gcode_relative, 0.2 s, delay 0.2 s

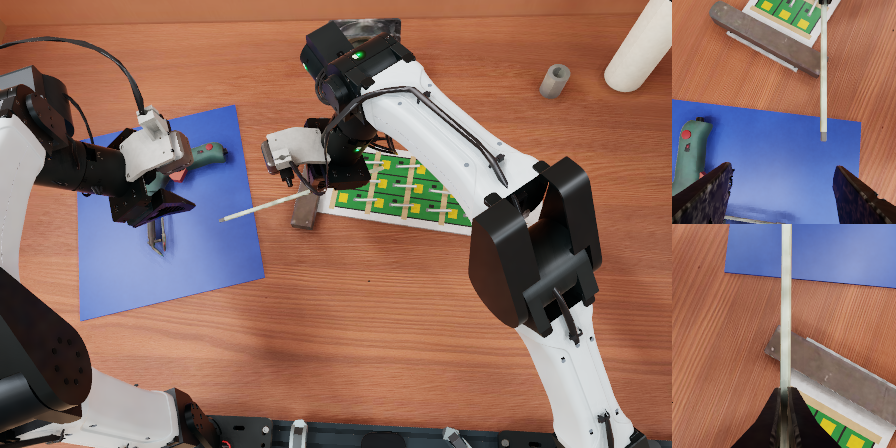R 353 102 108, -17 43 -88, 94 35 -1, 5. L 323 280 162, 23 -52 -83, -93 -35 -4, 59. Camera 40 9 748, 37 9 -93, 5 -100 -8

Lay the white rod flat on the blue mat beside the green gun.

T1 G91 G1 X0.0 Y0.0 Z0.0 A0.0 B0.0 C0.0 S0.0
T2 G91 G1 X-4.4 Y-11.8 Z-11.2 A-2.1 B-0.7 C-0.1 S60.4
